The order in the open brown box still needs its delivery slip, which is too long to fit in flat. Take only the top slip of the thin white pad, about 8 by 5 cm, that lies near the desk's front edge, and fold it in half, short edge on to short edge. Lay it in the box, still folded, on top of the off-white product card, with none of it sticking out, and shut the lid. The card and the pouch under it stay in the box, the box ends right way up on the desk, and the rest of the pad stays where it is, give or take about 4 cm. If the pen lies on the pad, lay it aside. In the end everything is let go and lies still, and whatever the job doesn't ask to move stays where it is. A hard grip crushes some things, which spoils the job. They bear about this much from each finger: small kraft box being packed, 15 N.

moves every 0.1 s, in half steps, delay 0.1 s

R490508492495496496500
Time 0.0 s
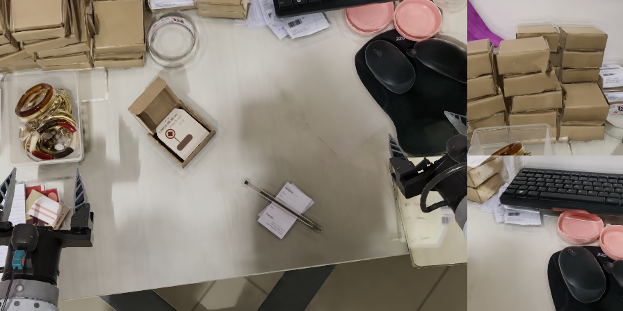C579 R566754310470557576593499537082e619689197 L440753294501527596600500499083e429725155

R480516486492492493500
R457534468482480486500
R437550452473470481500
R421558443469464475500
R413566438466460472500
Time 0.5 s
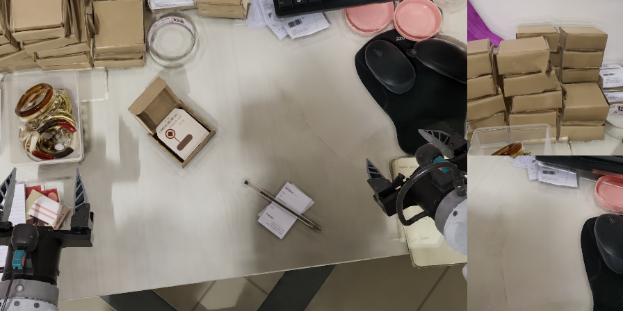C579 R557762303468572562586495551082e620686206 L440753294501527596600500499083e429725155

R408568434463458473500
R409566436464458471500
R416560441466458472500
R423558444470460473500
R446542462479472481500
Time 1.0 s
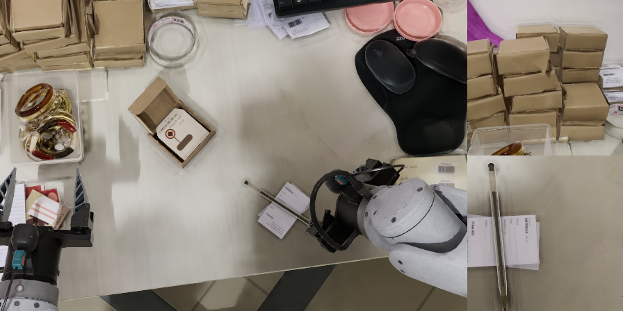C579 R537779287474593525564498576082e617678242 L440753294501527596600500499083e429725155

R463528475487480489500
R485514488494490493500
R495504496
hold
hold
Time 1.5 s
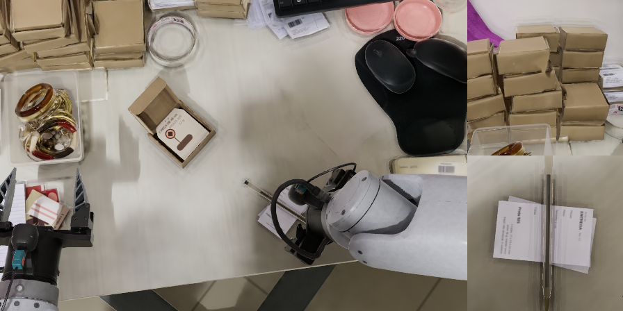C579 R530783282478597514555500584082e608677259 L440753294501527596600500499083e429725155

hold
R496508505500500500460
R490516509500500500460
R483522510500500500460
R481524510500500500472
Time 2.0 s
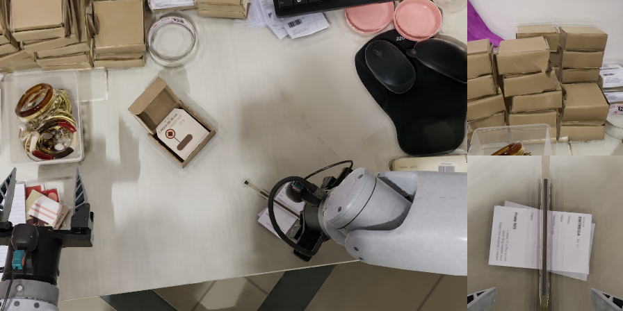C579 R529785283478597514555500584042e606677261 L440753294501527596600500499083e429725155

R481524510500500500484
R481524510500500500495
R481526510
R481528510
R487526506
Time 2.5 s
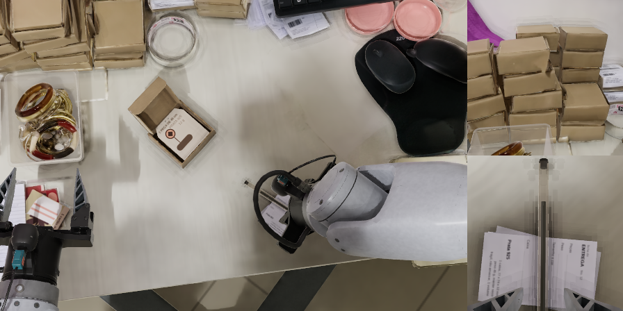C579 R525791286478597515555500583021e600680267 L440753294501527596600500499083e429725155

R492524503
R496524500
R496524499
R497524497
R499522497
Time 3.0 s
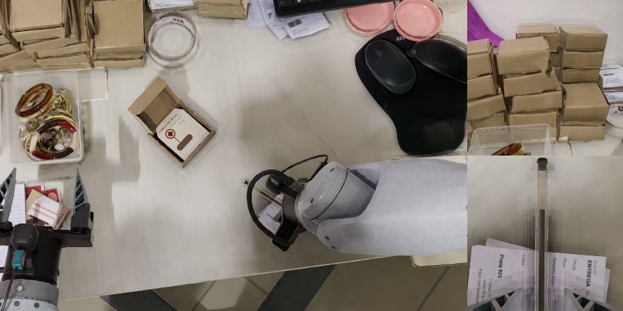C579 R523797288478597515555500583021e596683270 L440753294501527596600500499083e429725155

R501514498498500499480
R501506498498500499480
R499502497500500500493
hold
hold
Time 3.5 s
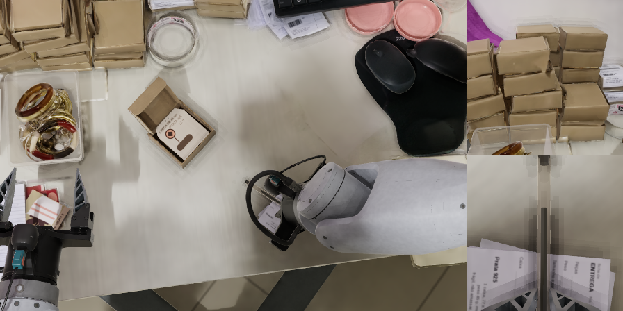C579 R523799288479597515555500583005e595684271 L440753294501527596600500499083e429725155

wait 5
R501488498
R501474498
R516464526
R527462552
R545478587
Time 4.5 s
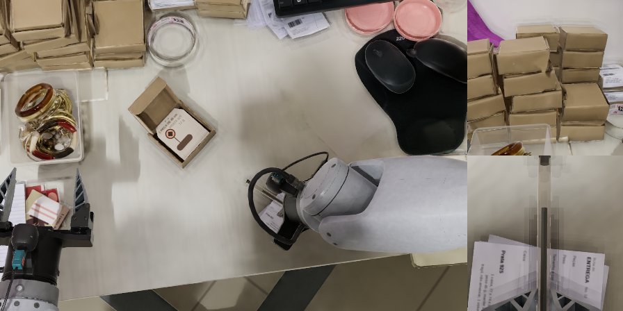C579 R524795289478597513554501584005e597682270 L440753294501527596600500499083e429725155

R558492604
R558502594
R546504574
R526510543
R512514524
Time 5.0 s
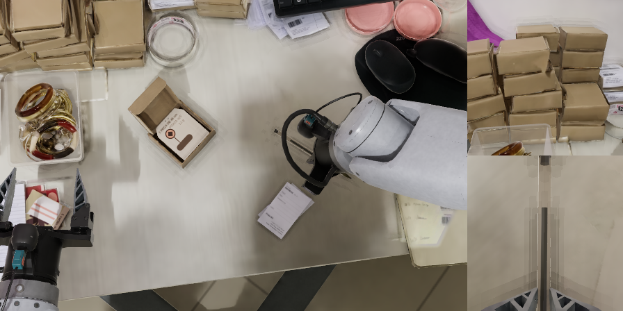C579 R535794308478597514555500583005e598679269 L440753294501527596600500499083e429725155

R504520506
R504524501
R503524499
R503522499
R501512498500500500518
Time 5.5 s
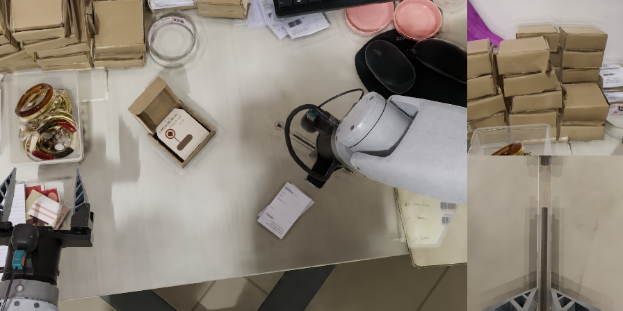C579 R536799310478597515555500583006e597681270 L440753294501527596600500499083e429725155

R500504500500500500517
R501500503500500500512
hold
hold
hold
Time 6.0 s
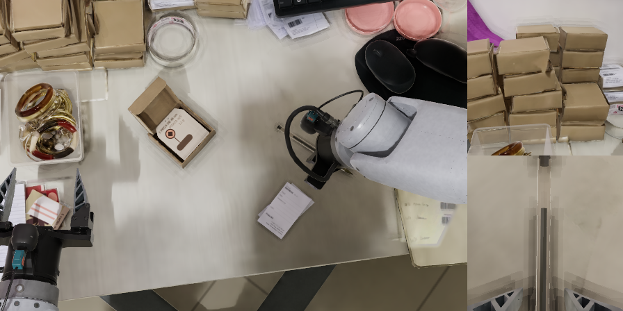C579 R536800310478597514555500583021e596681270 L440753294501527596600500499083e429725155

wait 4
R500486500
R500472500
R496456483
R492446467500504500500
R483452429499506502540
R474462402501508503540
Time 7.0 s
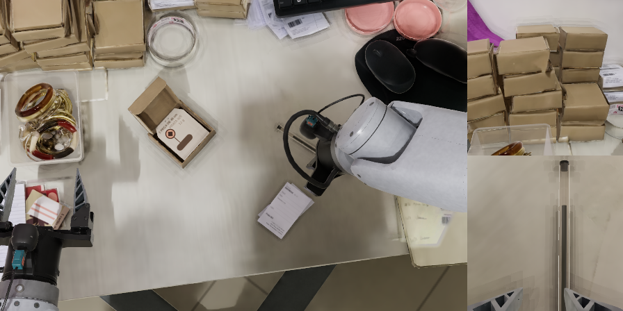C579 R535791305479597515556499583028e600678267 L440753294501527596600500499083e429725155

R472472390499508502540
R475474395497508501528
R483482424497504501515
R487488452499502502505
R495496479
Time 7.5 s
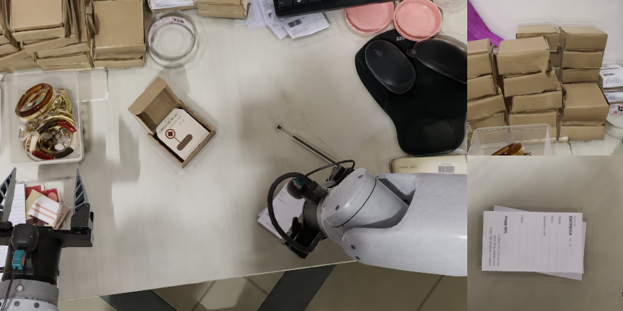C579 R530785283480597516561499579082e607678260 L440753294501527596600500499083e429725155

R498500488
hold
hold
hold
hold
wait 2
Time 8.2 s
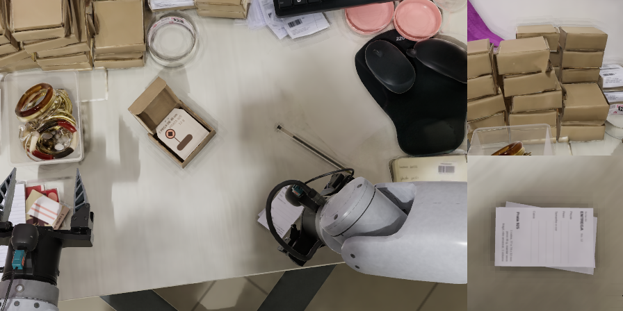C579 R529784281480597516562500579082e606679260 L440753294501527596600500499083e429725155

hold
R494510504
R488518508
R476536518
R466550525
R474552518
R482546508
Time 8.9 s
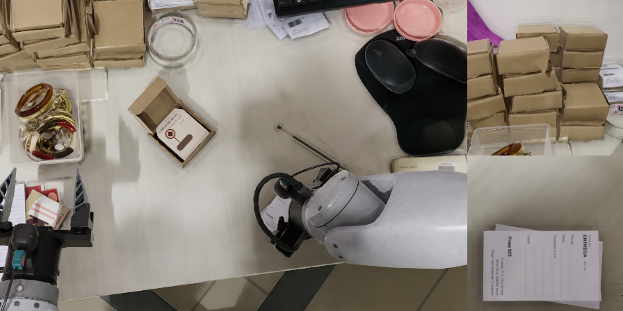C579 R525792285480596517562500578082e601682266 L440753294501527596600500499083e429725155

R490534503
R496526500
R497518501
R498512499
R489506489
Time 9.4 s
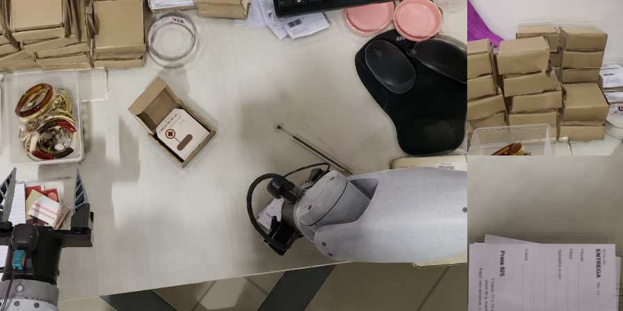C579 R523799286480597516562500578082e596686270 L440753294501527596600500499083e429725155

R482502480501500498500
R475500471503498499496
R471500469
R478502474500498500493
R485500483500498500495
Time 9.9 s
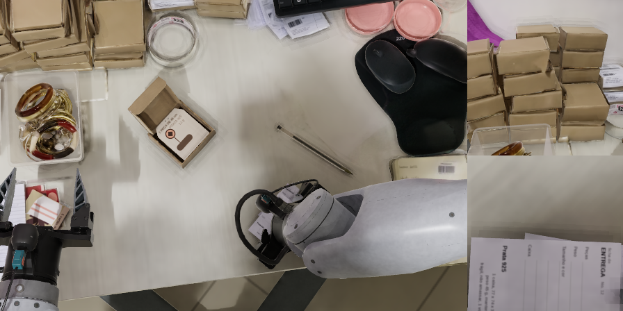C579 R520800281481597518562498578078e594688272 L440753294501527596600500499083e429725155

R490498492500498500487
R494498498500500500490
R497500501500500500495
hold
hold
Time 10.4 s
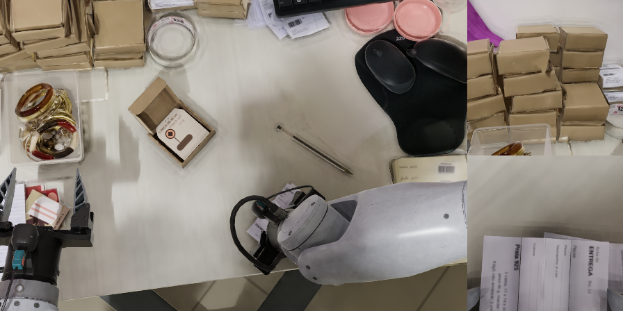C579 R519800279481597518562497578065e593689272 L440753294501527596600500499083e429725155

hold
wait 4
R491498490500500500489
R484498481500500500489
R476500469500500500487
R473500466500500500492
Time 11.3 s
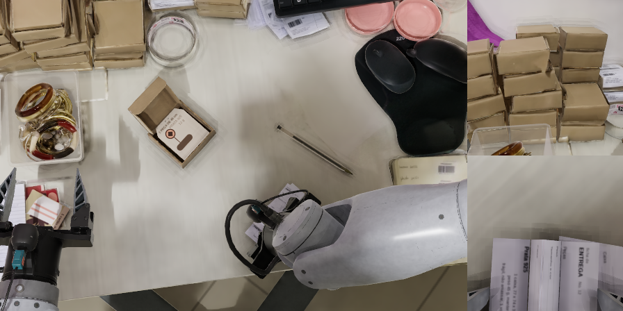C579 R516800278482597518562497578053e591690273 L440753294501527596600500499083e429725155

R476500467499498502495
R482500476
R491496486497500501506
R495490491497500501506
R499488497497500501500
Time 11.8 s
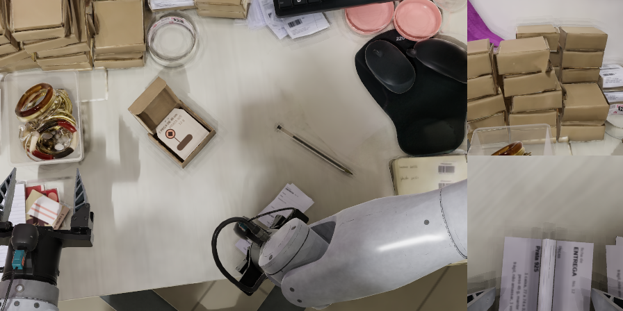C579 R512799272481597517562498579051e588693274 L440753294501527596600500499083e429725155

R502486501
R501490503
R501494503
R501498503
hold
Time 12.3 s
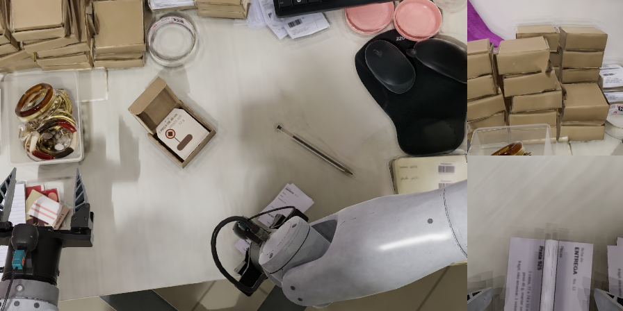C579 R512798272480597516562499579052e589692274 L440753294501527596600500499083e429725155

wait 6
R502500501499500502460
R500500500499500502460
R503500499500500500462
R501500498500500500481
hold
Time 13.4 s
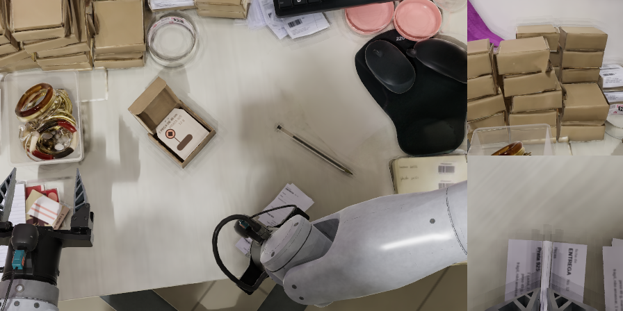C579 R512797272480597517562500578002e590692274 L440753294501527596600500499083e429725155

hold
hold
hold
R497484503
R495468507
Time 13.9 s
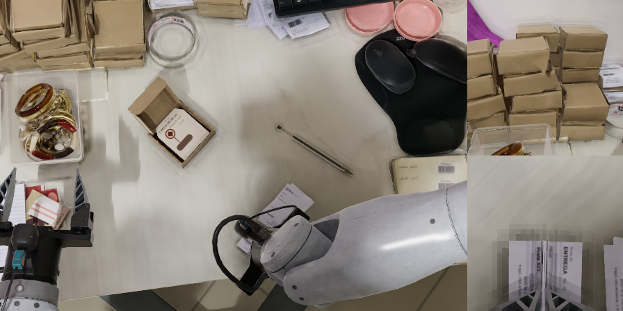C579 R512797272480597516562500578001e590691274 L440753294501527596600500499083e429725155

R485446528
R475432546
R452436582
R437448604
R430456618
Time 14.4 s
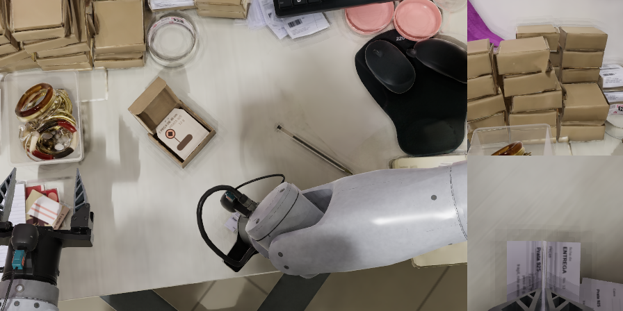C579 R506785282480597515562501578001e588684276 L440753294501527596600500499083e429725155

R428460618
R430464612
R432466607
R451474575
R466482549
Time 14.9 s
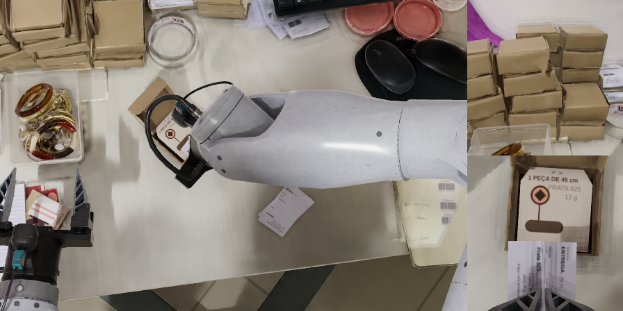C579 R490776308480597516562500578001e574680283 L440753294501527596600500499083e429725155

R484492519
R493496508e488488504
R496498500e493488502
hold
hold
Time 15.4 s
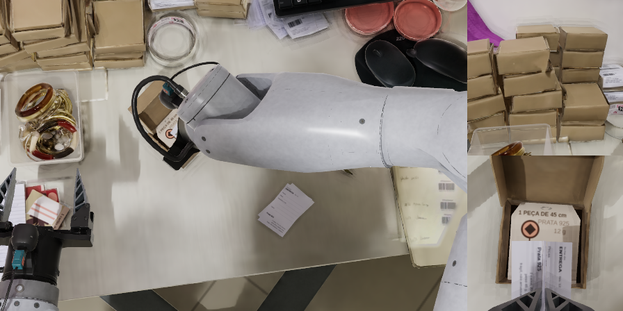C579 R487775313480597516562500578001e569678285 L440753294501527596600500499083e429725155

hold
hold
hold
hold
hold
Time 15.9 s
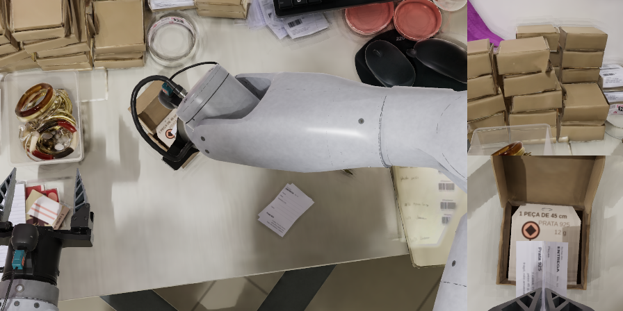C579 R487775313480597516562500578001e569678285 L440753294501527596600500499083e429725155

hold
hold
hold
hold
hold
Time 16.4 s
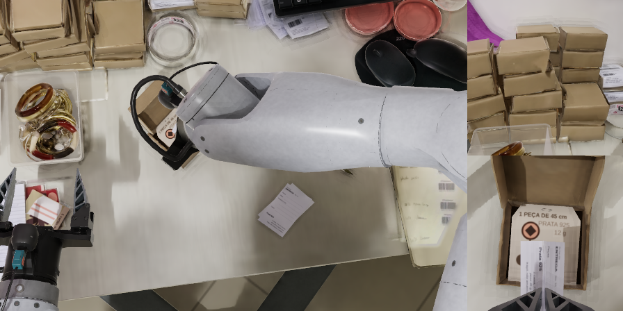C579 R487775313480597516562500578001e569678285 L440753294501527596600500499083e429725155

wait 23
R497504501491500507500
R495508502481500514500
R494518509466504527500
R489526511455508538500
R495532517450510540500e492542499
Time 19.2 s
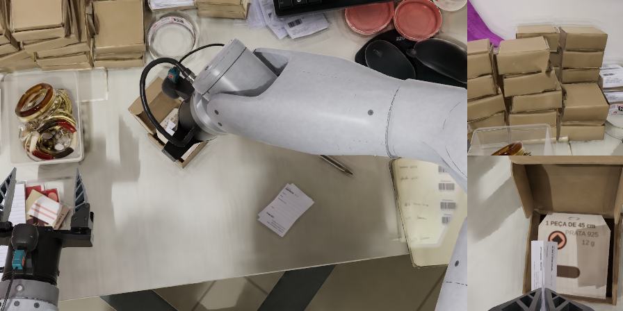C579 R484776312464593498560524577001e570682284 L440753294501527596600500499083e429725155

R494532515447508541500e466548504
R494532515454506535500
R493536512457506532500
R498544506476504516500
R501552503493502502500
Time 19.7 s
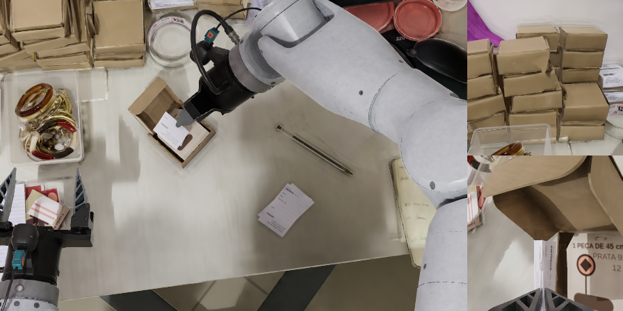C579 R482782316435569467547570554001e562695284 L440753294501527596600500499083e429725155

R502536501
R507530505
R508522507
R509520506
R506512502500500500514
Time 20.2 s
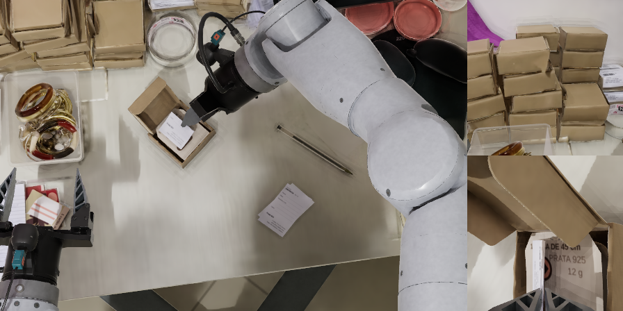C579 R483789318435568466547571553001e556702283 L440753294501527596600500499083e429725155

R503508499500500500511
R501504496498500499507e495494502
R500502496e495494502
hold
hold
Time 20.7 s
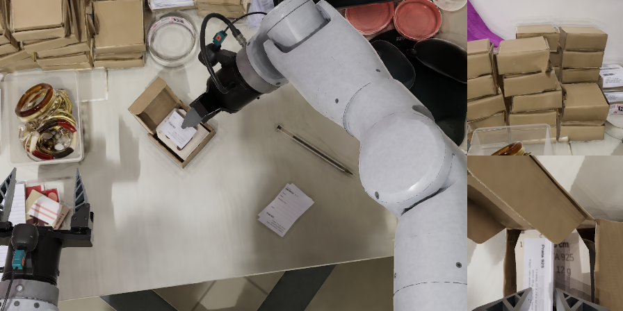C579 R483791318435568466547571553012e554702283 L440753294501527596600500499083e429725155

R511492504
R522482511
R529468518504500495500
R531460519507500494500
R521440513526500478500
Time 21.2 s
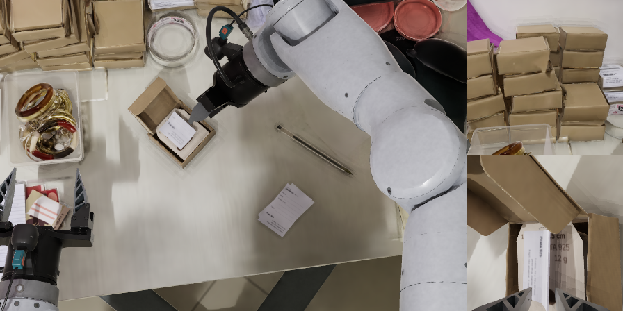C579 R487787320437570467548569554012e558697284 L440753294501527596600500499083e429725155

R510428506545502462500
R498418493541498467500e558380499
R501428492534498473500e531400497
R502460494518498488500
R503490497
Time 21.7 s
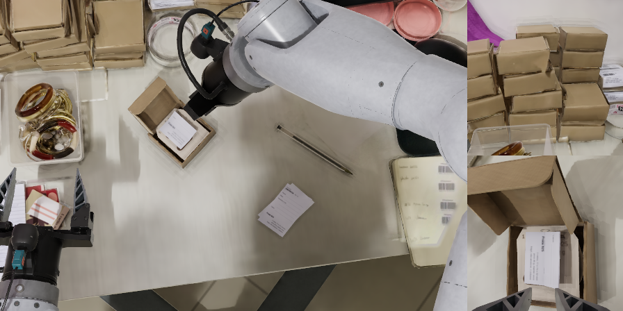C579 R489774321456589490561538569012e569677284 L440753294501527596600500499083e429725155

R507504498
R504502500
R503502499
hold
hold
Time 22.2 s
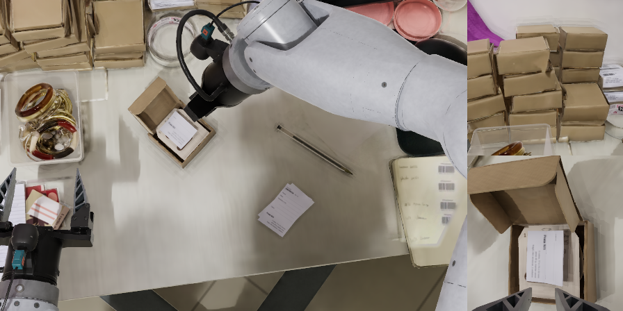C579 R489773321456589491562537569012e570676284 L440753294501527596600500499083e429725155

hold
hold
hold
hold
hold
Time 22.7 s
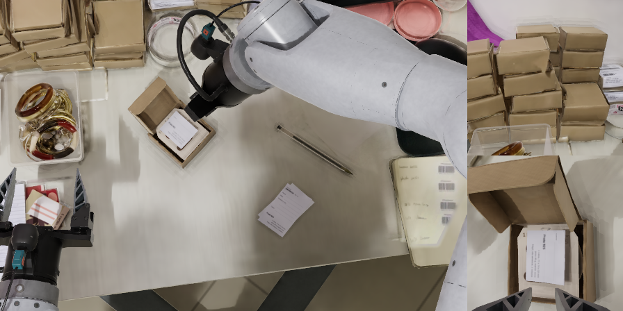C579 R489773321456589491562537569012e570676284 L440753294501527596600500499083e429725155

hold
hold
hold
hold
hold
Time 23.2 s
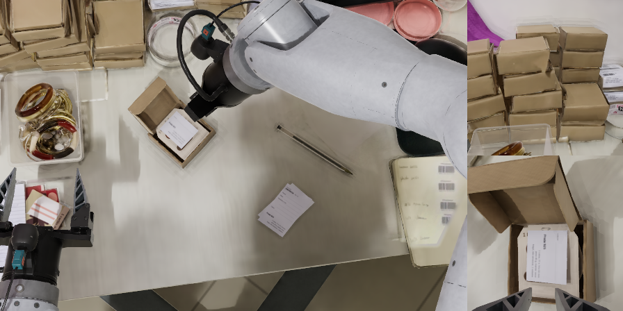C579 R489773321456589491562537569012e570676284 L440753294501527596600500499083e429725155

hold
hold
hold
hold
L513508501497502501460
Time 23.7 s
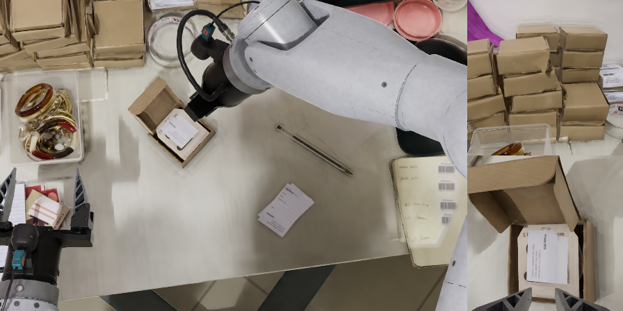C579 R489773321456589491562537569012e570676284 L440753294501527596600500499083e429725155

L523518503496504500460
L552538505491506501460
L574556508487510501460
R485500505e474488505 L600570509483514500468
R470498510e460490510 L608578510480514501484
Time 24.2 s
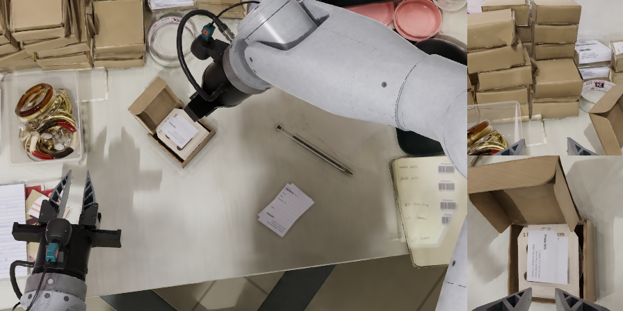C579 R489773321456589491562538569012e568676285 L452762295506535593600502493015e431730159

R442492522 L616580511480514501500
R417492530 L615578513480516501500
R401492528 L615578513480516501500
R400494525 L613576514482514502500
R419512520 L589566526485512500500
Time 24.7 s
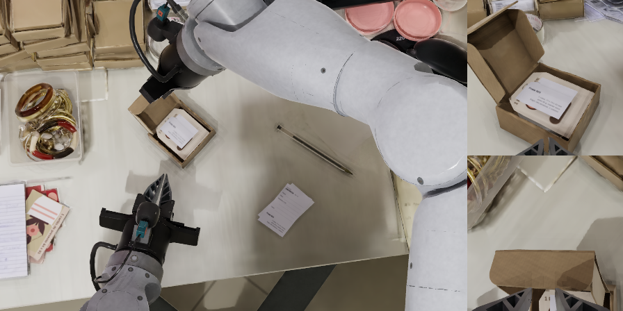C579 R472771328457590491562537569012e553678287 L480784297516552584598501480003e438740172

R440532517e413536491 L562558539489508500500
R469552507e433540489 L524538553
R486560503 L505526553
R506534490 L494512543
R519502479 L495504528
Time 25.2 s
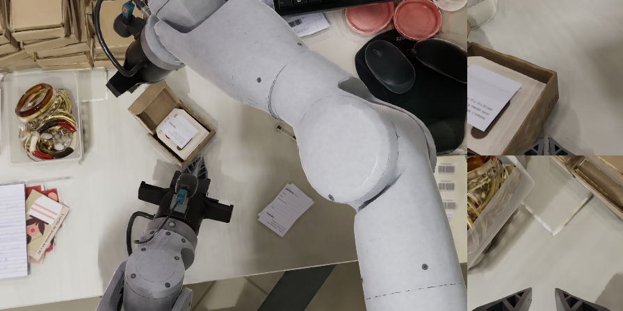C579 R462780330456589491562537569012e538685285 L490795307520558579597500475003e445747185

R527482481 L499502513
R528476483 L498500506
R534480475
R540480470e544454502
R548490465e547460501 L501494486
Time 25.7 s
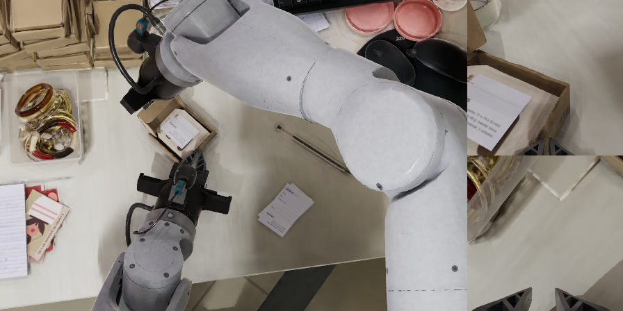C579 R468777324456589491562538569012e547679287 L490796309520557579597500475003e445747186

R554502466 L504488469
R551516462 L489468435
R548526465 L474448412
R543538468 L454436409500500500540
R537546472 L446434414498500499540
